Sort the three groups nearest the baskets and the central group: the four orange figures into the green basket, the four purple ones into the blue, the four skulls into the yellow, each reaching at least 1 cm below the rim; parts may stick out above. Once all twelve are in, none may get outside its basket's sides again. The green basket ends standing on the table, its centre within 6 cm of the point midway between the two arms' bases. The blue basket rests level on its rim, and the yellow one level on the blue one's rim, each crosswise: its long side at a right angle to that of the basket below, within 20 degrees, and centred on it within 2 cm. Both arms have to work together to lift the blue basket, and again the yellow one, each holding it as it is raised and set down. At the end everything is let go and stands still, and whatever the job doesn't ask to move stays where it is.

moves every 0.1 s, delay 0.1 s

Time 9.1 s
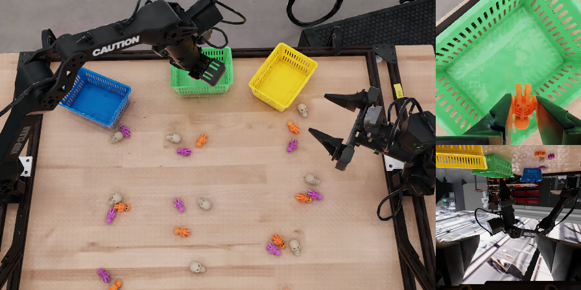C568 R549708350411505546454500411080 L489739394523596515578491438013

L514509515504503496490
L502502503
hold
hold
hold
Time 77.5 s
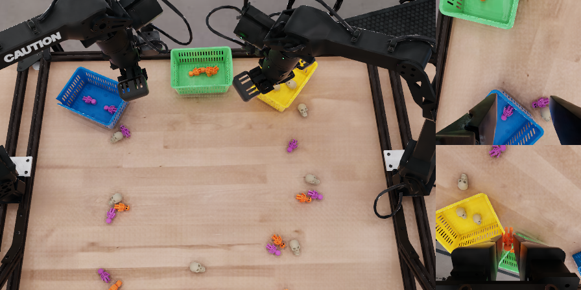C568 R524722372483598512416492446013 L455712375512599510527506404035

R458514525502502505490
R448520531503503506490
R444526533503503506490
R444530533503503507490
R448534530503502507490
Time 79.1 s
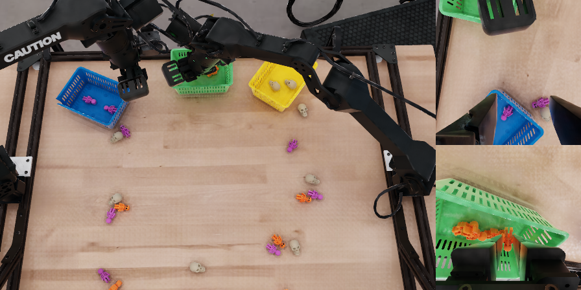C568 R481749397467592522415481451015 L455712375512599510527506404035

R500500499500500500522
R500498500500500500505
hold
hold
hold
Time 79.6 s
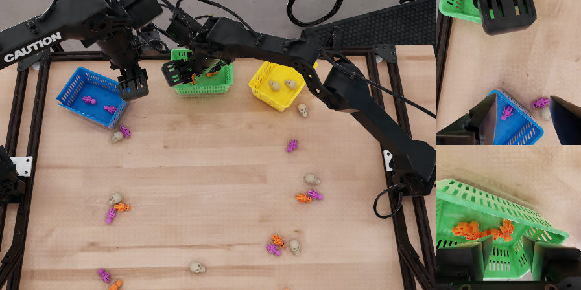C568 R481749397467592522415480451039 L455712375512599510527506404035

R506491496
R513481494
R523473490502506501500
R530469488505512501500
R535469486507515501500
R536469486507515501500
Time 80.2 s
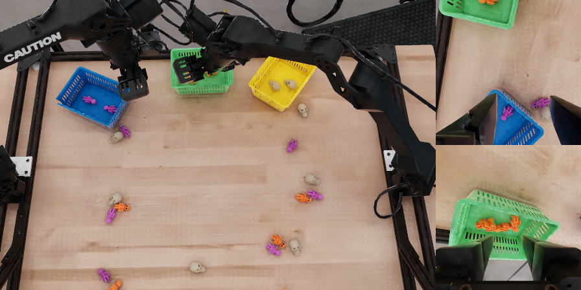C568 R491738393468590529410482459039 L455712375512599510527506404035

R537470487507515502500
R537472486507515502500
R523483492504509501500
R507494497
hold
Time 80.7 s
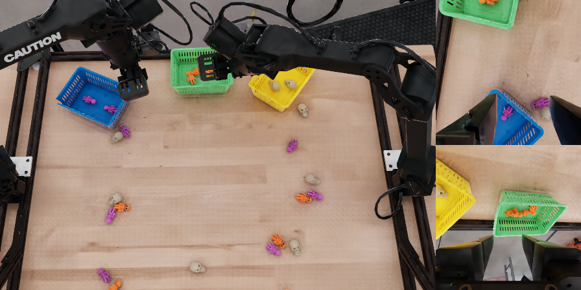C568 R505725388474585545404483477039 L455712375512599510527506404035

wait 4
R502500500
R508500498
R517502494
R525503493
R532505490
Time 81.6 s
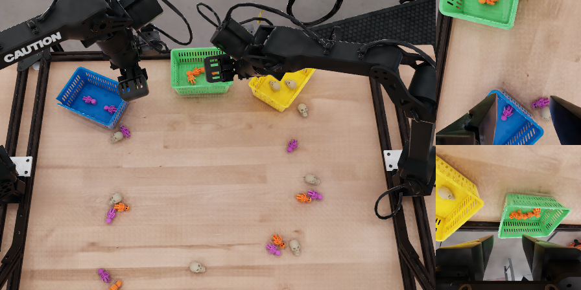C568 R510726387474586545404483477039 L455712375512599510527506404035

R536507487
R541511484
R545514483
R546516482
R546520481500499499500
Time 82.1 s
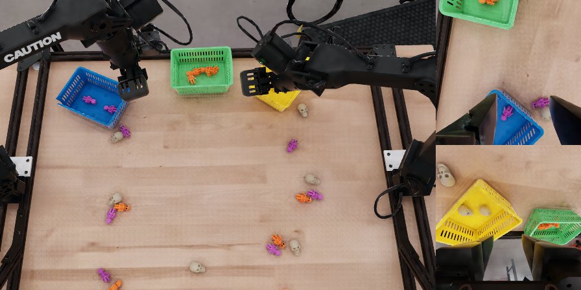C568 R530730380474586545404483477039 L455712375512599510527506404035

R544522480
R541522481
R536521483
R529518485
R521514488
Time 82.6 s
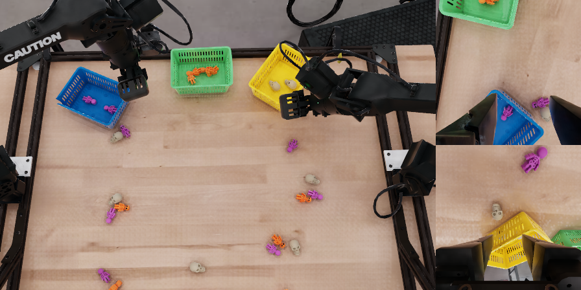C568 R550740371474586545404483476039 L455712375512599510527506404035

R512508493
R505503497
hold
hold
hold
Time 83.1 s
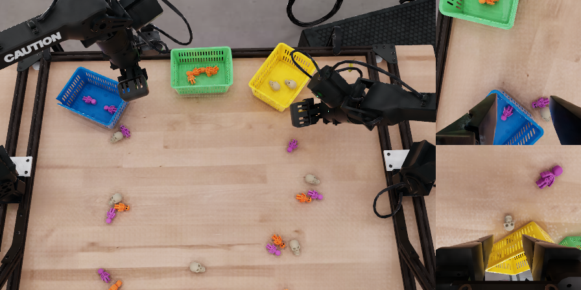C568 R555743368474586545404483476039 L455712375512599510527506404035

hold
R498504502
R497509505
R497511506500501500500
R497512506
R497511506
R497512506
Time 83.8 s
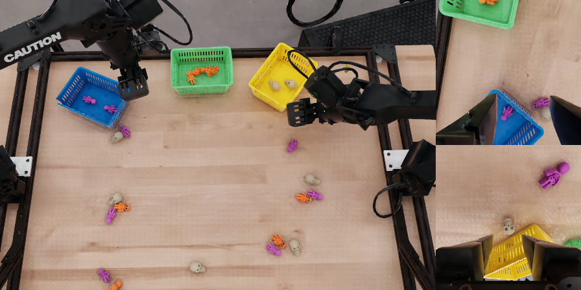C568 R553747371474585545404483476039 L455712375512599510527506404035

R497511505
R497508505500501500500
R498507503
R499504502
R500503502
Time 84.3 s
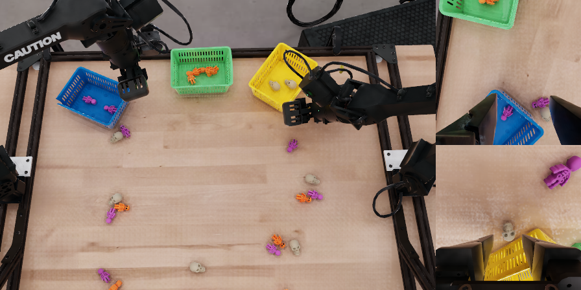C568 R552751373474585545404483477039 L455712375512599510527506404035

R500503502
R499505502
R499505502
R499505503
R499503501
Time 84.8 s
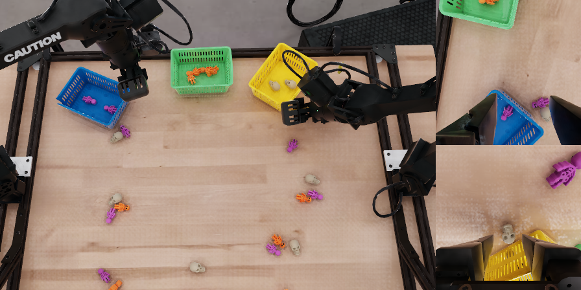C568 R552753374474585545404483478039 L455712375512599510527506404035

hold
hold
hold
hold
R501501500500501500460
R501501500500500500460
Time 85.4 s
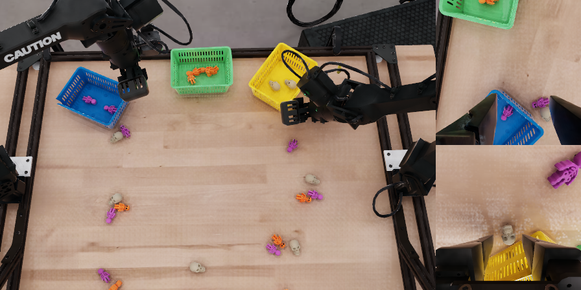C568 R551753374474585545404483477033 L455712375512599510527506404035

R499500500500500500473
R500500500500500500482
R500500500500500500482
R501500499499500500482
R499487500
R500476501
R499464501494499495490
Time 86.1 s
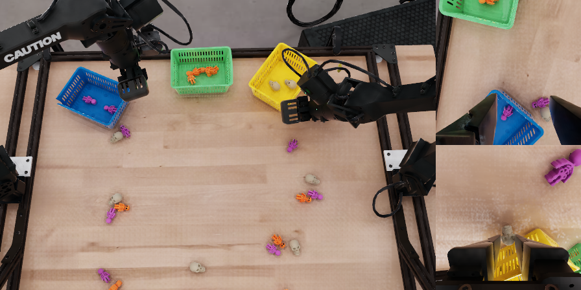C568 R551751374474586545404483478018 L455712375512599510527506404035

R498459502488498491490
R493457505485497489490
R489460508484496489490
R492476506491498493490
R498493501497499498490
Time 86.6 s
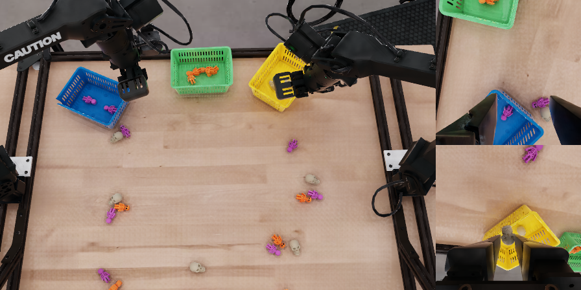C568 R548731376487596526403493476018 L455712375512599510526506404035

hold
hold
hold
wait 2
R498501502498500499490
R490505508495499497490
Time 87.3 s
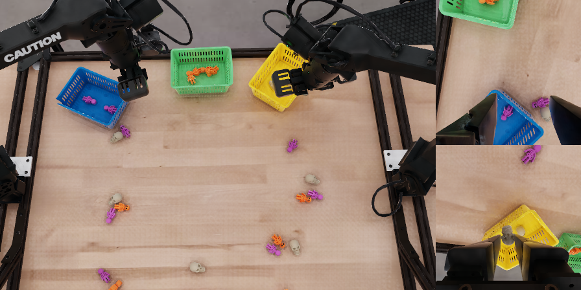C568 R548731376488596524403494476018 L455712375512599510526506404035

R483512513490499494490
R478519516487499493490
R479523517486499493490
R482524514487499494490
R489517509491499496490
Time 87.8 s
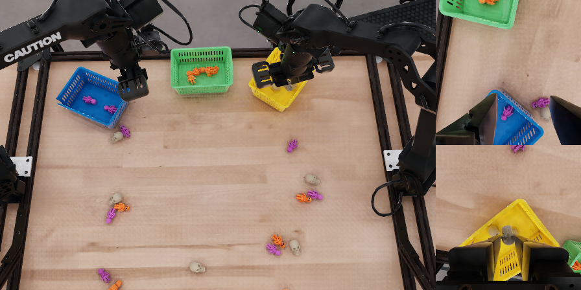C568 R539739383498600505403499476018 L455712375512599510526506404035

R495507504496500499490
R499501501
hold
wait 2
L506505502501501501500
L522516509502505502500
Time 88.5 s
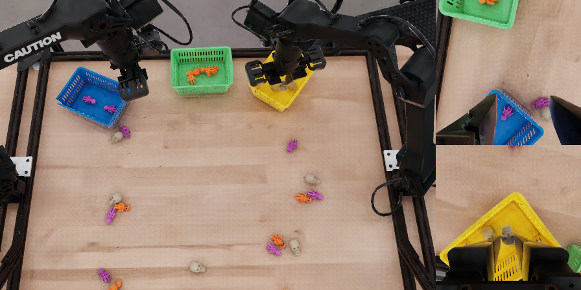C568 R538742384501600499403501475018 L456712375512599509526506404035

L540532516503509504500
L552546519504512505500
L553553516504513505500
L544550511504512504500
L528534507503508503500
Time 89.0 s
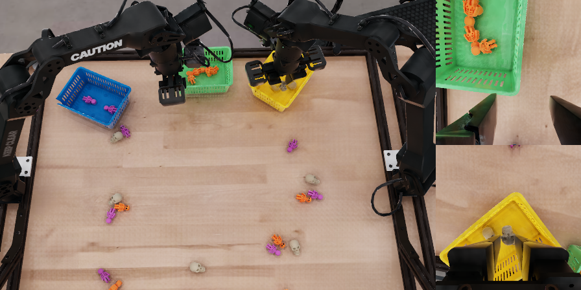C568 R538742384501600500403501475018 L476732382508599513508512401035

L512515503502503501500
L502503501
hold
hold
hold
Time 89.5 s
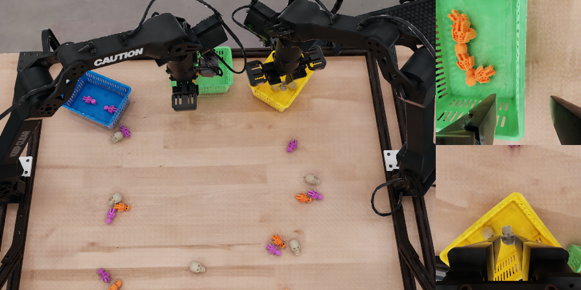C568 R538742384501600500403501475018 L481739383507599514503514401035

hold
R499503500 L501502501500500500495
R499504501 L500506501500499501495
R500505500 L501506500
R500505500 L502505501
R500505500 L501505501
R500504501 L501505500
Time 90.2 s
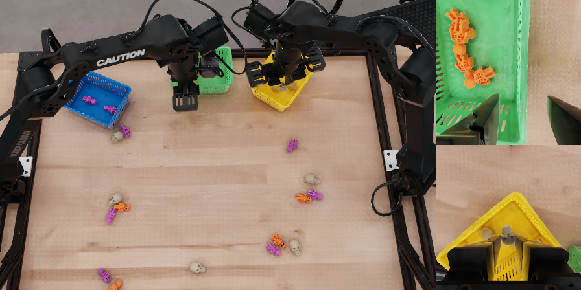C568 R538744384500600500403500475018 L481740383506599515504514401031

R500505500 L501506500
R500505499 L500506501
R500505499 L500505502
R500503500 L500503501
R501503500 L501504500
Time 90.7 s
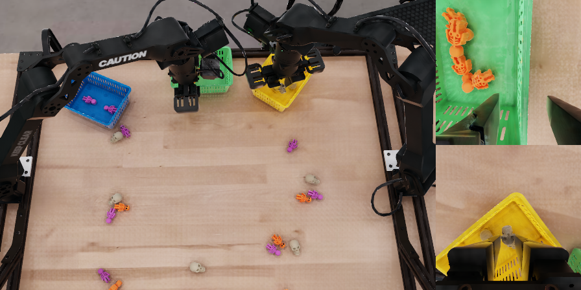C568 R538746384500600500403500475018 L481743384506599515504514401031

R500503500 L501505500
R501505500 L501505501
R500505500 L500505501
R501505500 L500506501
R500503499 L500504500
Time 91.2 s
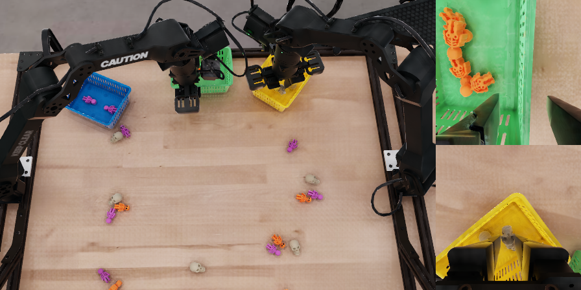C568 R538748384500600500403500475018 L482745384506599515504514401031

hold
hold
hold
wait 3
R500501500500500499514 L500500500500500500469
R500500500501500499512 L500501499499501500469
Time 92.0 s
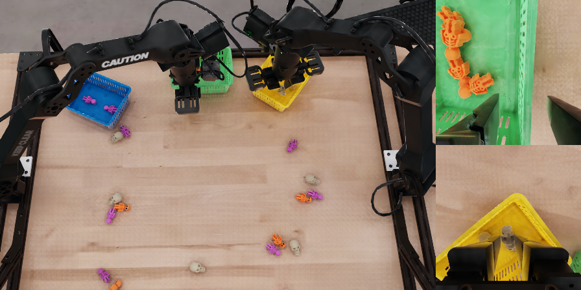C568 R538748384501600500403500475019 L482745384506599515504514401025

R500500501501500500510 L500501500499501500482
hold
hold
hold
R501494500 L500499494
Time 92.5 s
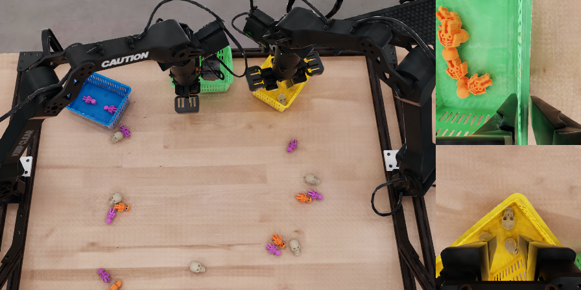C568 R538748384501600500403501476029 L482745385506599515503514401005

R502488500 L500501489
R503486500 L500500487
R502486501 L501500485
R501491501500492500500 L500501485
R502495501501484500500 L501501486
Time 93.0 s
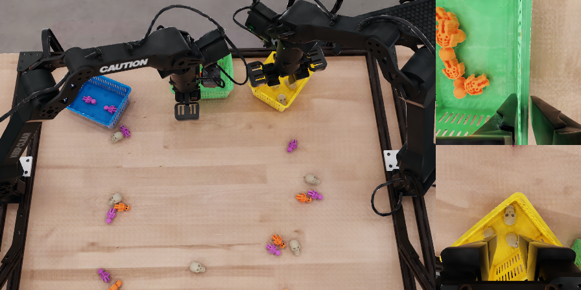C568 R538743385501600500403501474029 L482745379506599515503515401005

R501497500501479500500 L500501486
R502498500502479500500 L500500486
R502498500502480500500 L501501485
R503497500502480500500 L501500486
R502497501501480500500 L501500485
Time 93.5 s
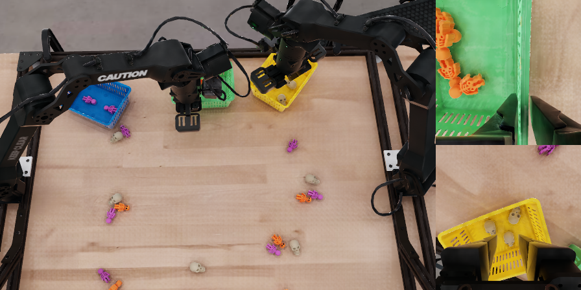C568 R539741385499600502418500443029 L483745373506599515503515401005

R502498501501480500500 L500501486
R502498500502480500500 L500500486
R503498500502480500500 L500501486
R502498501501480500500 L500501486500501500496
R502498501501480500500 L500500486
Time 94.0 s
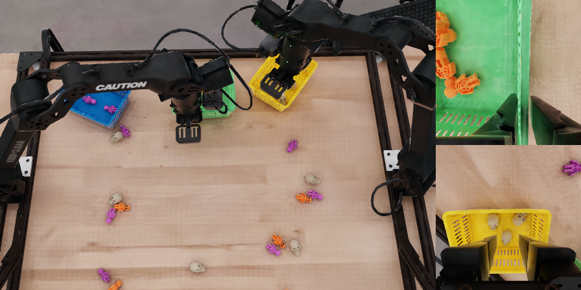C568 R540740385498600503442501419029 L483746366506599515503515401005

R503498500501480500500 L501500486
R503498500502480500500 L500500486
R502499500502480500500 L500500486499501500496
R503498501501480500500 L500500485
R505499501501480500500 L500500487
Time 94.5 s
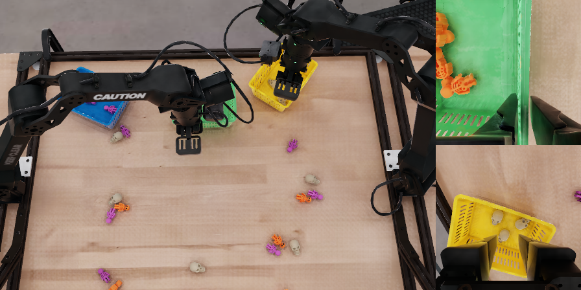C568 R542739386496600504473502404029 L483746359507599515502515401005

R507500502502480500500 L501500486
R508501503503480500500 L500500486
R508501504503480500500 L500500486
R508501502503480499500 L500501486
R508501502502480499500 L501500486
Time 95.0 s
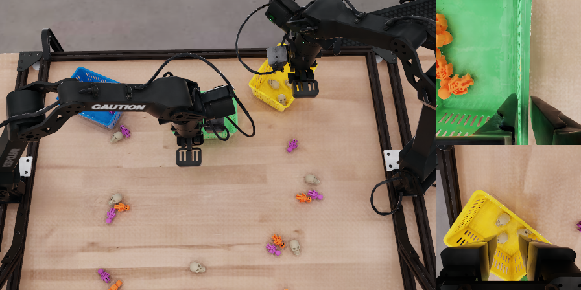C568 R545739387494600504508505400029 L484746352507599515502515401005

R508501502502479500500 L500500486
R508502502503480499500 L500500486
R508501502503480499500 L500500486
R508501502503480499500 L500501485499501500496
R509501502503480499500 L499501486
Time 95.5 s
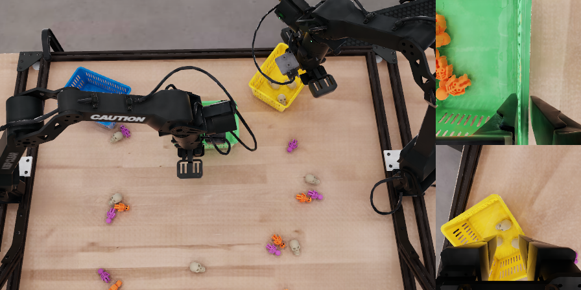C568 R549739388493600506542508409029 L484746345507599515501515401005

R509502501503480499500 L500500486
R508502502503480499500 L501500485
R508501502503480499500 L500501486
R508501502503480499500 L500500486
R508501501504481499500 L500500486
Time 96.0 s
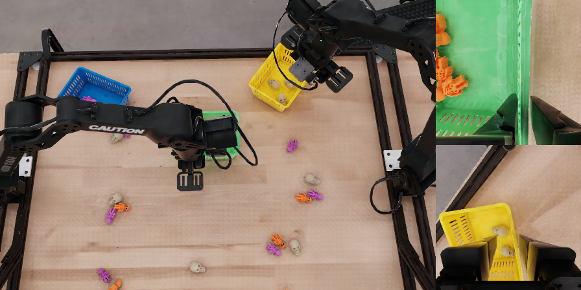C568 R553739389491599507571511430029 L484746338507599515501515401005

R505501500502488499500 L501500486
R502501500501496500500 L501500486
L501500486500501500496
L501499486
L500500486
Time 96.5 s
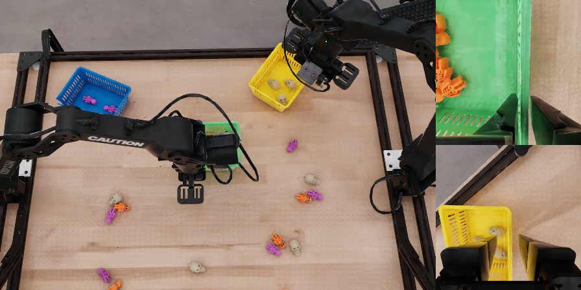C568 R555739390490599508580513441029 L485746331507599515500515401005

L500500487
L500500492
L500500493
L501499491
L501500491
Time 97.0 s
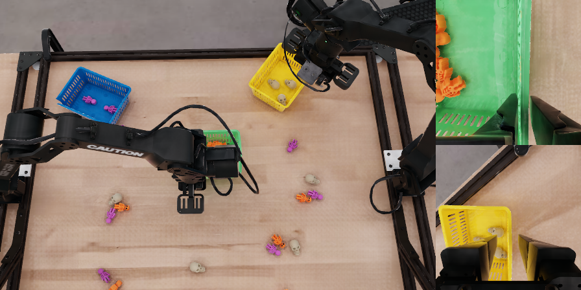C568 R555739390490599508580513441029 L485746326507599515500515401005

L501500491
L500500493
L500500493
L499501494
L500500494499501501496
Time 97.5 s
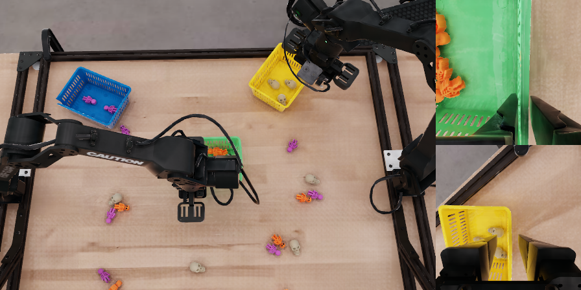C568 R555739390490599508580513441029 L485746322507599515500515401005

L501500495
L501499496
L499500495
L500500495
L500501496
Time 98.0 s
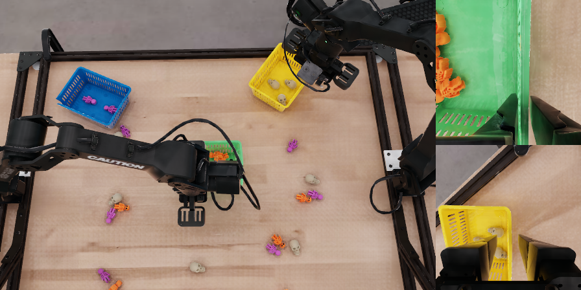C568 R555739390490599508580513441029 L485745320507599514499514401005

L500500496
L500500495
L500500495
L500500495
L500500495
